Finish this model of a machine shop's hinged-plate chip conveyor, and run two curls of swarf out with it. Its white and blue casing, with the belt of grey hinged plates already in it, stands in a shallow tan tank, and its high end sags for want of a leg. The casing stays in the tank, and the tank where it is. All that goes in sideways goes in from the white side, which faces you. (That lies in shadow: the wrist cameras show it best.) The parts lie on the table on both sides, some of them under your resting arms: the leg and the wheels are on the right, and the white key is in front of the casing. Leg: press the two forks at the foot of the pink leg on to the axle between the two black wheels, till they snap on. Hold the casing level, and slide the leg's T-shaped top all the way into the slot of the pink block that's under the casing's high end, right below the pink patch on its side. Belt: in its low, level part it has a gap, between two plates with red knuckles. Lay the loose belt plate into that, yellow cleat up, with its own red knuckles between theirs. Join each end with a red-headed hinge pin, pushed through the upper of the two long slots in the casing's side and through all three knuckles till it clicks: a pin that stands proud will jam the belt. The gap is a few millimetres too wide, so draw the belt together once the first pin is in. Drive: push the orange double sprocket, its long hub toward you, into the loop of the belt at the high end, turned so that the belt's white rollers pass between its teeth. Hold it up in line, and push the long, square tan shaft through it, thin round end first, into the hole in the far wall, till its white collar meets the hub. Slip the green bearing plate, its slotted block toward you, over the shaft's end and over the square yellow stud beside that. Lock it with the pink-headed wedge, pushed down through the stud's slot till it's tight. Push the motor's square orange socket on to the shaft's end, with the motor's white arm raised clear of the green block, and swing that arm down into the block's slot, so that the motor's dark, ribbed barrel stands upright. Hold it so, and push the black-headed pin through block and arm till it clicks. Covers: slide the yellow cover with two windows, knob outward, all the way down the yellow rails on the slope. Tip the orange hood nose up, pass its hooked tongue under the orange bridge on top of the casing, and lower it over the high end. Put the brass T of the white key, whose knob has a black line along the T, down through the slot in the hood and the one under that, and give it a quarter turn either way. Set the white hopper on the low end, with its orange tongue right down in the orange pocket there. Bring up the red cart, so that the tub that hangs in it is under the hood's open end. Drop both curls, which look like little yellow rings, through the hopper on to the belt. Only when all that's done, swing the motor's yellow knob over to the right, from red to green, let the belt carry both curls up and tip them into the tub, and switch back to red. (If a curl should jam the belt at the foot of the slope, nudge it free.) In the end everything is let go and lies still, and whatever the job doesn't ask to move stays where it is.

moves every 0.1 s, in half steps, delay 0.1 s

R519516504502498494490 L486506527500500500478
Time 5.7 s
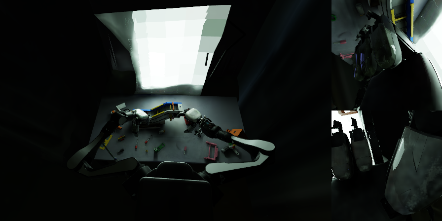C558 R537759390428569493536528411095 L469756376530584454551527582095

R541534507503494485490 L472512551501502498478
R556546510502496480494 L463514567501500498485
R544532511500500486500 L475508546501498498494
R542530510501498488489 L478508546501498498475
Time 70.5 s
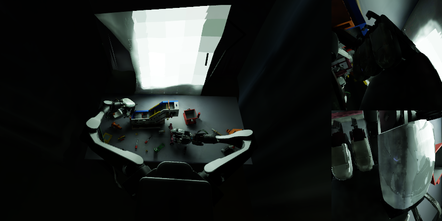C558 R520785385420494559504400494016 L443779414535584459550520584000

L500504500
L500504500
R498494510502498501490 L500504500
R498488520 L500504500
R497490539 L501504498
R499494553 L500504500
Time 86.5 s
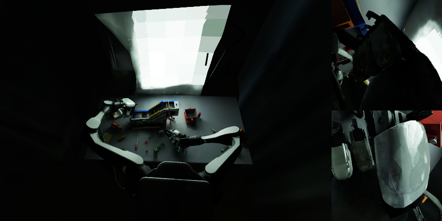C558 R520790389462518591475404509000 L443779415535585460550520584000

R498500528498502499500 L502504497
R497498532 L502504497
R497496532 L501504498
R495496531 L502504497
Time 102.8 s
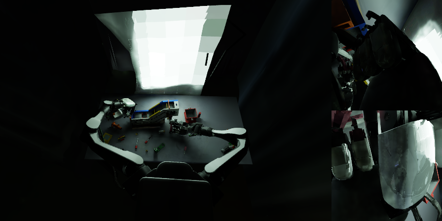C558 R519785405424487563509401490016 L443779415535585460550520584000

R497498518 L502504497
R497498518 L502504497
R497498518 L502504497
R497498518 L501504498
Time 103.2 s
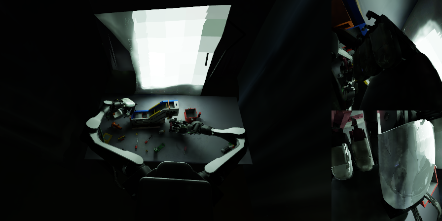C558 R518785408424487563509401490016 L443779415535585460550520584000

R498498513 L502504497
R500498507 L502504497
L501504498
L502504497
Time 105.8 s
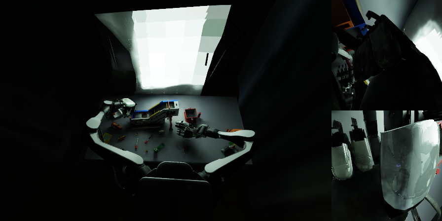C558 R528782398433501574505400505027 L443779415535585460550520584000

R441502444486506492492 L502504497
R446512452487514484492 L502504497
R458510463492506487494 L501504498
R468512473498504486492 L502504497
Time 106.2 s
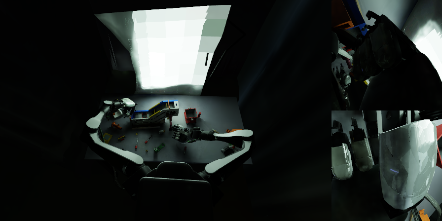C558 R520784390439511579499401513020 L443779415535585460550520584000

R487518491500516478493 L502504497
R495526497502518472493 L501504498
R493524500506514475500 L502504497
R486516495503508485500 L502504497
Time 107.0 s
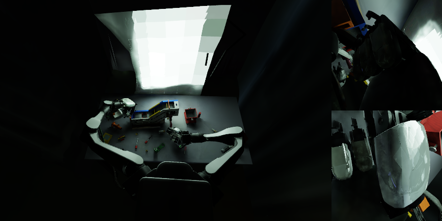C558 R520789392458520588479403511000 L443779415535585460550520584000

R496508512506506492500 L502504497
R496508512506506492500 L502504497
R497506505503504495500 L502504497
R496502499 L501504498
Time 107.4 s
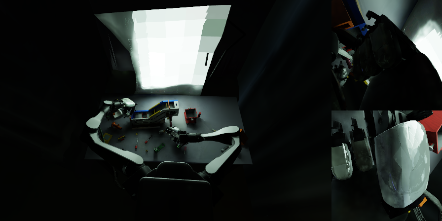C558 R520790395463519591475404510000 L443779415535585460550520584000

R496500499 L502504497
L502504497
L501504498
L502504497
L502504497
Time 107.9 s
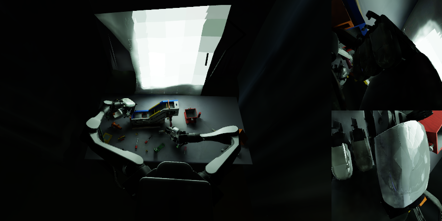C558 R520790395463519591474404509000 L443779415535585460550520584000

L500504497
L502504497
L502504497
L502504497
L501504498
L502504497
L502504497
R499500509 L502504497
R499500519 L502504497
R498500523 L502504497
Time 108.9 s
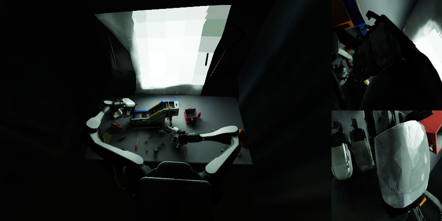C558 R520791396463519591474404509000 L443779415535585460550520584000

R499498526 L502504497
R497498525 L502504497
R496498527 L502504497
R497498518 L502504497
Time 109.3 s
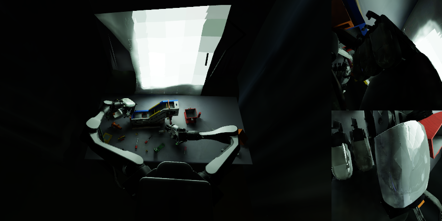C558 R519791400463519591474404509000 L443779415535585460550520584000

R499498516 L502504497
R497500515 L501504498
R497500518 L502504497
R497498518 L501504498
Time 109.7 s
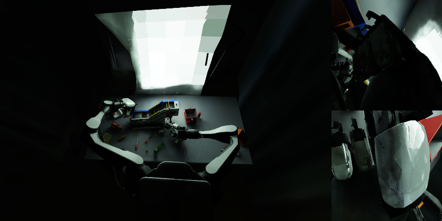C558 R519791403463519591474404509000 L443779415535585460550520584000

R499498516 L501504498
R497498518 L502504497
R496500512 L502504497
R498498506 L501504498
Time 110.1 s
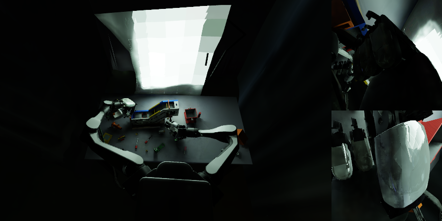C558 R519791405463519591474404510000 L443779415535585460550520584000

R499498504 L501504498
R499498504 L502504497
R499498504 L502504497
R499498504 L501504498
R499498504 L502504497
R499498504 L502504497
R499498504 L502504497
R500498503 L502504497
R500498503 L501504498
R500498503 L502504497
L502504497
L501504498
R502498472 L500484497
R506498443 L502464497
R505502440 L501462498
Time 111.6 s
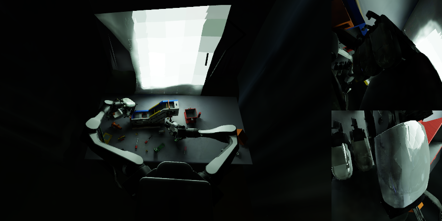C558 R519789404464514592475403506000 L444778414531585458551522583000

R516500435491488489514 L486460492506490495514
R527486441491482481506 L471460485507478493507
R548482463496480475506 L466472476507466490507
R557486484498476472506 L468490473507460490507
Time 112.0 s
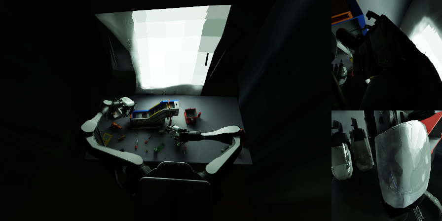C558 R522787395454522586465407505001 L441773413537586466543516589002

R568498494499476470506 L474498467505454489510
R573502497499478470506 L478498465506448487509
R574508495496478471507 L475496456509442491511
R575510494496478471507 L467494445511436495509
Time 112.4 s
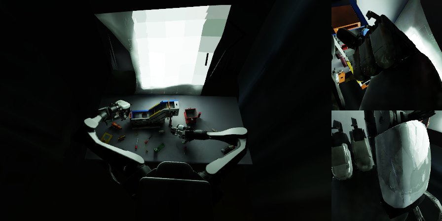C558 R533787395443532576446416495002 L438776408545586476526513596008

R576508497497478469507 L457502436513432502510
R576508497497478469506 L450514428514428508509
R569510495496480471507 L447528422514428512510
R569510495495480472507 L445538418513428516508
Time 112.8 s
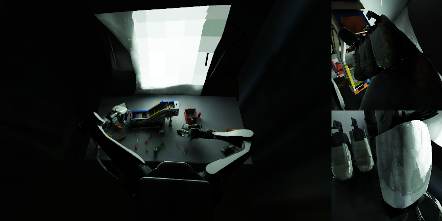C558 R545788396437544564432429483006 L434779399548587493501508600014

R549508493495488482506 L455528435510444514507
R548506494495490482507 L466528437509452511508
R553508491496480475506 L483530444510460510507
R540506491495486482506 L493518468509472504506
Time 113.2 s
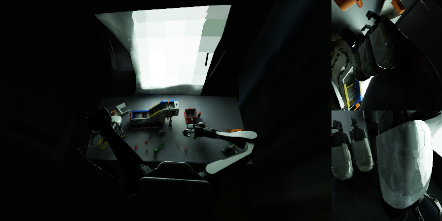C558 R554789396437555555425440473009 L426786386536593510470501595019

R549506493495488482507 L495518465509472504507
R554510489496480475506 L484522460511466512506
R540508491495488482506 L488512472509474509506
R546508490494488481507 L500504490506488499505
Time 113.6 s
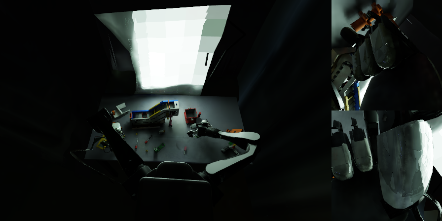C558 R562789397439563548421450465011 L425793376529594517453498588021

R553508491494480474506 L497490508506496499500
R561506494495478472508 L490484518509496501500
R566508493493478471507 L491484516506496502500
R566508493495478469508 L491486516506498502500
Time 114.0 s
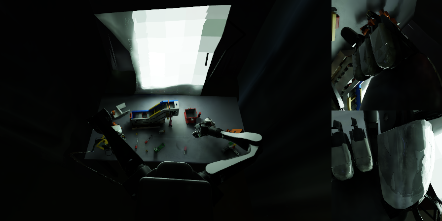C558 R572790397445576536420465451015 L426793376530594518453498588022

R563508493495478469507 L491486516507498500500
R560508491492478470508 L492488511
R560508491492478470507 L494492505
R559508492493478471508 L498496503
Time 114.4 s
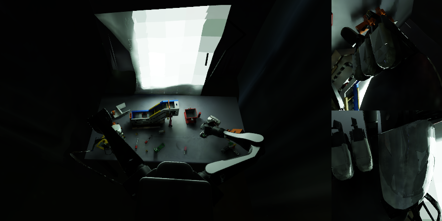C558 R584791398458587525424482438018 L425791378529593520452496588022

R559508492493480471507
R537508489493490483507
R532508488494490484508
R531506490494486481507
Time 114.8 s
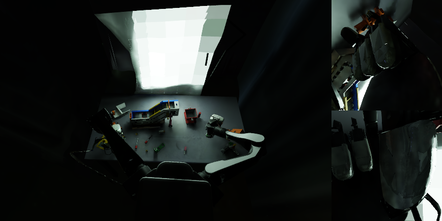C558 R593791399470593519430492429022 L425791378529593520452496588022

R532508488494488481506
R521506488495494489505
R518506488494494491507
R517506490494494491507
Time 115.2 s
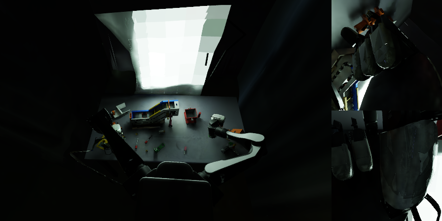C558 R597791399478596515436497424024 L425791378529593520452496588022

R517506490496496492506
R515504489496496492505
R512504489496496492505
R511506491495496494500
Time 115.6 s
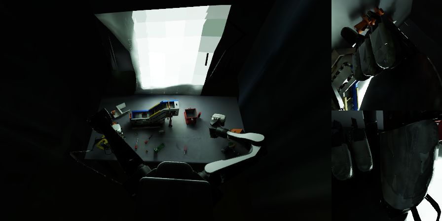C558 R600791400483597514439500421025 L425791378529593520452496588022

R512506489495496494500
R512504489497496493500
R508504489
R502506487
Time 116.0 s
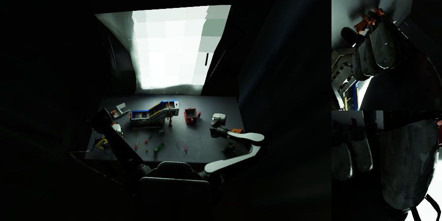C558 R603791400486598513442503419026 L425791378529593520452496588022

R499506487
R498506489
R496506488
R496506488
R499504492
R497502493
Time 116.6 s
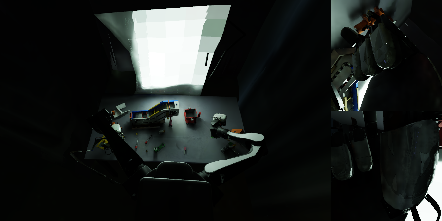C558 R603792399487598512441502419026 L425791378529593520452496588022

R498502496
hold
hold
hold
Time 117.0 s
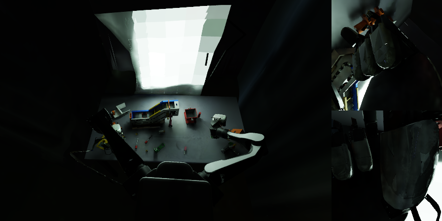C558 R603792399487598512441502419026 L425791378529593520452496588022

L500518503
L501530506499498502500
L502534504
L506530502
L502518501
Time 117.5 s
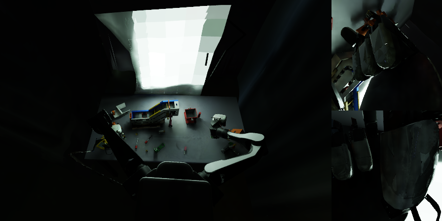C558 R603792399487598512441502419026 L425796379529594521452496587022

L502514501
L502514501
L502514501
L502514501
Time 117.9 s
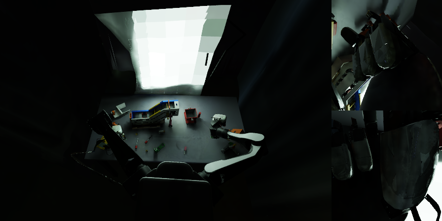C558 R603792399487598512441502419026 L425799379529593521452496587022

L502514501
L503514502
L503512502
L502508501500500503476
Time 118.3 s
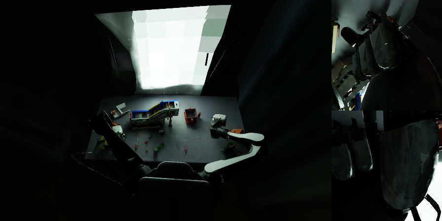C558 R603792399487598512441502419026 L425800380528593522451494587022

L502508497499500502476
L503506495498500499488
L503506495
L503506495
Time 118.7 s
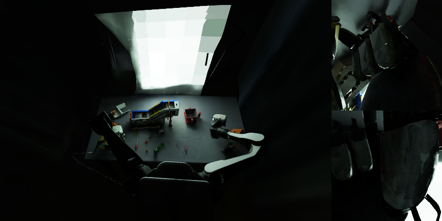C558 R603792399487598512441502419026 L425800380527594522452493587004

L503506495
L503506495
L503504495
L503504495
L502504497
L502504497
L502504497
L502504497
hold
hold
L502502497
hold
L501502498
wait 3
L503468500
L505434503501502498500
L520406531512512496500
L525388566524522497500
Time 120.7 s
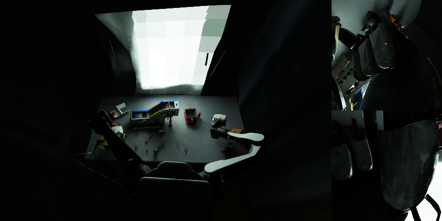C558 R603792399487598512441502419026 L429794379532593519454498589004

L533394582528528495500
L536404581526530494500
L532422576525530496500
L527438570524528497500
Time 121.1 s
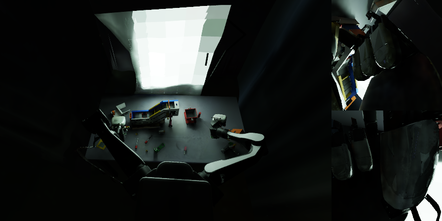C558 R603792399487598512441502419026 L438778393542588524474487596004

L514452556520520499500
L516458557518524498500
L526458564519532497500
L511466551517520500500
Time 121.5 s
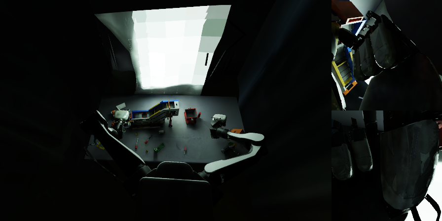C558 R603792399487598512441502419026 L444773402550583522491479597004

L510470546516522501500
L523472548516530499500
L528470551516538499500
L523468548516538501500
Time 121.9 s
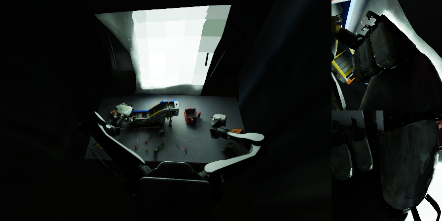C558 R603792399487598512441502419026 L450770409556581517510473596004

L519472540514538505500
L520474534512540504500
L519476528511540505500
L516478526510538507500
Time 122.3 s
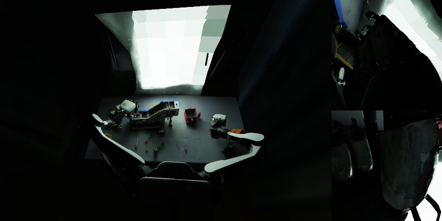C558 R603792399487598512441502419026 L456768414558581504536470588004

L516478523510538507500
L513480519510540507500
L513484516509540509500
L513486516510540510500
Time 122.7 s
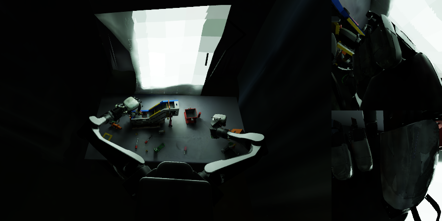C558 R603792399487598512441502419026 L460767416553584489560472575004

L514488515510540510500
L512490514508540510500
L512492511506540512500
L509494511506540512500
